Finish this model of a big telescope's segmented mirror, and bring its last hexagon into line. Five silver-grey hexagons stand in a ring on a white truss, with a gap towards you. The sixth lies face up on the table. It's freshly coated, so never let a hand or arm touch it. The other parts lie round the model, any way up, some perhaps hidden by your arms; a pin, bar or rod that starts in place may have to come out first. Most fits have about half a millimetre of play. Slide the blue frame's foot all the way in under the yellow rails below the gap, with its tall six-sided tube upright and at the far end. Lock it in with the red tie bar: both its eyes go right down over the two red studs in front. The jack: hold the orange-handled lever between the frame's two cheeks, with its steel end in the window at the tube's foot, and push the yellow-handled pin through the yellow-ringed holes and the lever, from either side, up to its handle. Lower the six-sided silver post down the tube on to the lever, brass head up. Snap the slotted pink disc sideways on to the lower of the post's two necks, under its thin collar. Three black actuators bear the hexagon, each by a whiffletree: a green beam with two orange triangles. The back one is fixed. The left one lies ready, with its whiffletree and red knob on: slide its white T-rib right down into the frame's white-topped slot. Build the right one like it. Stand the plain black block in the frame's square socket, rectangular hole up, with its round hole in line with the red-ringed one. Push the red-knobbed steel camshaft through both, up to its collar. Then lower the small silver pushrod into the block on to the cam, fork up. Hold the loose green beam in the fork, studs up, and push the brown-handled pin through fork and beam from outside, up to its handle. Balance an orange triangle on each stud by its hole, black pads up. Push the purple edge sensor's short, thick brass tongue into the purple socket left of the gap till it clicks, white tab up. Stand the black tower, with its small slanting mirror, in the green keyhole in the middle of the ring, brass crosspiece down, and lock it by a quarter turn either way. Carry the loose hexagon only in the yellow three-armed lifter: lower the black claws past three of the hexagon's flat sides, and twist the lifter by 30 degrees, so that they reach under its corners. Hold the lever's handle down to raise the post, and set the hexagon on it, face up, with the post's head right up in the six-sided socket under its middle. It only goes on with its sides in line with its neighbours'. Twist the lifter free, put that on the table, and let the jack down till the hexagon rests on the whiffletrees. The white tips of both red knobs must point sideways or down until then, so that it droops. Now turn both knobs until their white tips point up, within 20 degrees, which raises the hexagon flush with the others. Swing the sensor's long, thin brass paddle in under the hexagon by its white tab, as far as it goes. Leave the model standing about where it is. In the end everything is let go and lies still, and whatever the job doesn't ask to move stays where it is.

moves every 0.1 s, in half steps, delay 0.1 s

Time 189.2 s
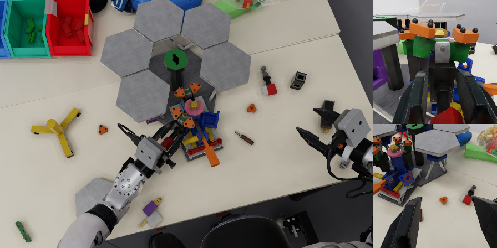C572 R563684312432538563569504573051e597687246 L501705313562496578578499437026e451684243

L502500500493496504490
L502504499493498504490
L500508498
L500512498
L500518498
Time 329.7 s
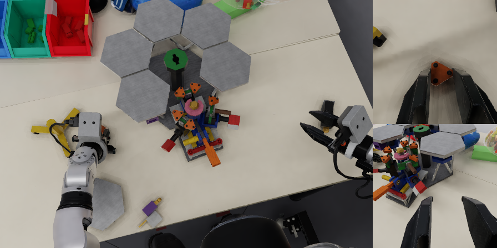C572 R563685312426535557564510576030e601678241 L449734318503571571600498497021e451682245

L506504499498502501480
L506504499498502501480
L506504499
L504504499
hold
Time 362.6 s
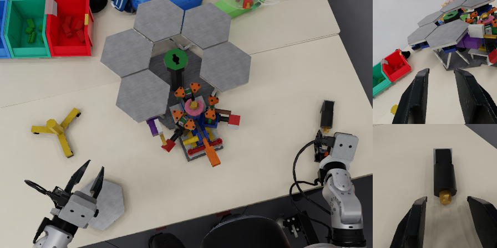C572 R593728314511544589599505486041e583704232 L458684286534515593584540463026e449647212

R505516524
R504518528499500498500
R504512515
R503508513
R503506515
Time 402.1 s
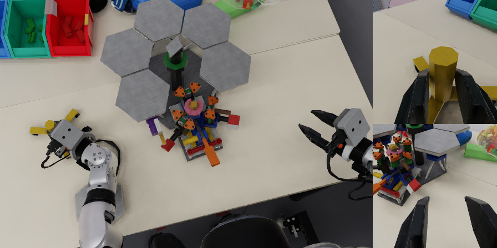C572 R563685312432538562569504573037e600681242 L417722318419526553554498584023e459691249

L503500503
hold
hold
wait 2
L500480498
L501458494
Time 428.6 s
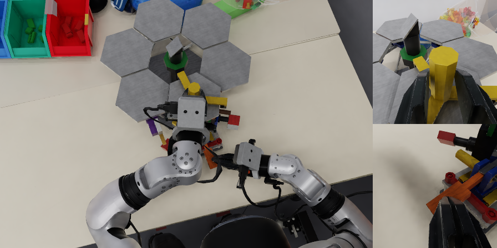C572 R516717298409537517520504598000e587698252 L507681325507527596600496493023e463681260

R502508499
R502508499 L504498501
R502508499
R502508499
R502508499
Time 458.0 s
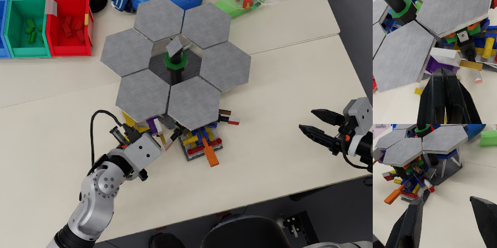C572 R563686311423538552563531571047e600680246 L483694305541550576564543437000e445678233

L516506502
L518504500
L518504500
L518504500
L518506502
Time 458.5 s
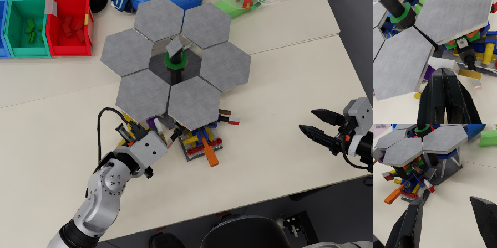C572 R563686311423538552563531571047e600680246 L485694306540550576565543437000e446678236

L518504502
L516504502
L517504504
L516504504
L515504508
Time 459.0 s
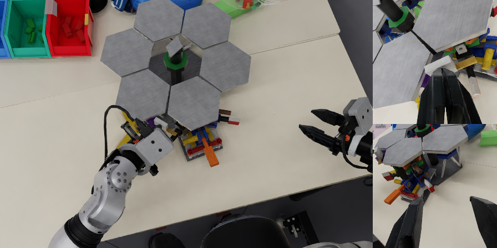C572 R563686311423538552563531571047e600680246 L488694307541550576564543437000e447679238

L510506511
L508506508
L505506505
L503502505
L502502507
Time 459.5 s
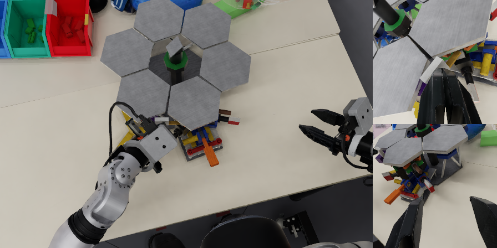C572 R563686311423538552563531571047e600680246 L490694309542551575564542436000e448679240

L504502507
L503500505
L503498505
L501498504
hold
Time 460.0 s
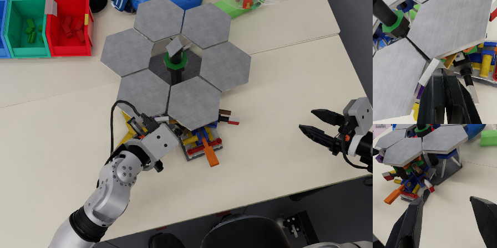C572 R563686311423538552563531571047e600680246 L491695309543552574564541435000e447679239

L500500500500500500500
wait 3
L492498482499498496500
L487494462498496491500
L464494452495488478500
L453494458493486469500
L437488464494480464500
L436482468498478465500
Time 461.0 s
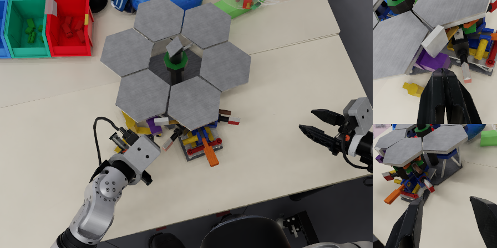C572 R563686311423538552563531571047e600680246 L481697301540550576576527442000e445681229

L458480477500486475500
L456478477503486478540
L446480468501480478540
L453486472498482481540
L458474471502482482540
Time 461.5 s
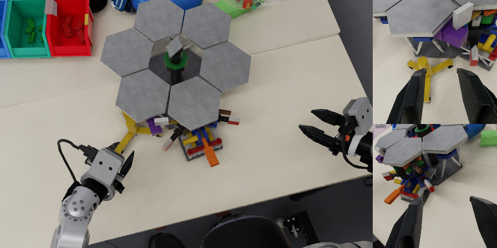C572 R563686311423538552563531571047e600680246 L469694295535544582589512455045e445682216

L459478467500482482537
L457482465500480482521
L477482478501488488506
L477468468501482488500
L473454452501472486500
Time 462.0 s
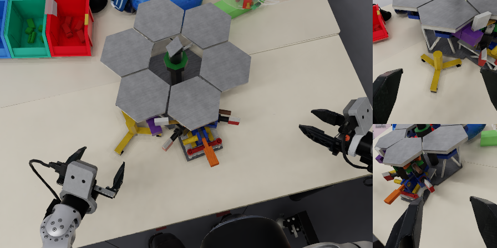C572 R563686311423538552563531571047e600680246 L460689290528540588595503469081e447683210

L481466460501478488500e508510485
L497484479499492494500e505508497
L504502493
L505506495
L507506496
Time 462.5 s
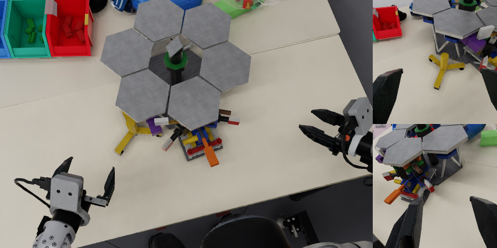C572 R563686311423538552563531571047e600680246 L457684286520537591598499479081e448684208

L507506496
L505506497
L502504499
hold
hold
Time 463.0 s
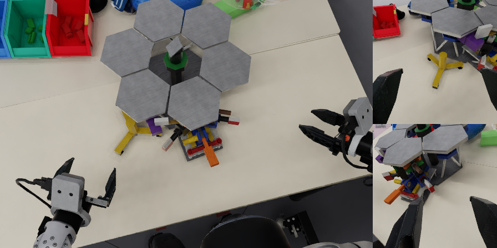C572 R563686311423538552563531571047e600680246 L458684285521538590598499478081e448684208

hold
hold
hold
hold
hold
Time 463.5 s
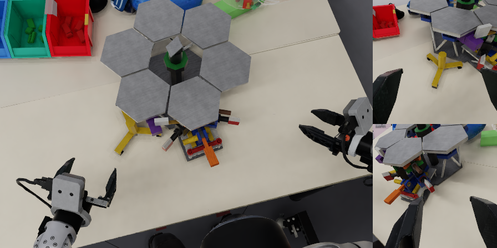C572 R563686311423538552563531571047e600680246 L458684285521538590597499478081e448684208

hold
hold
hold
hold
hold
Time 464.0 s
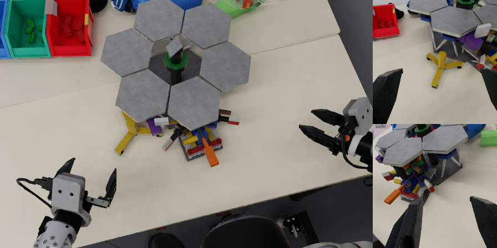C572 R563686311423538552563531571047e600680246 L458684285521538590597499478081e448684208

hold
hold
hold
hold
hold
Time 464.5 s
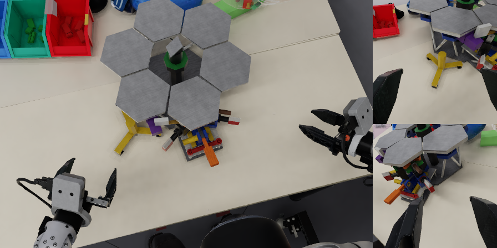C572 R563686311423538552563531571047e600680246 L458684285521538590597499478081e448684208

done
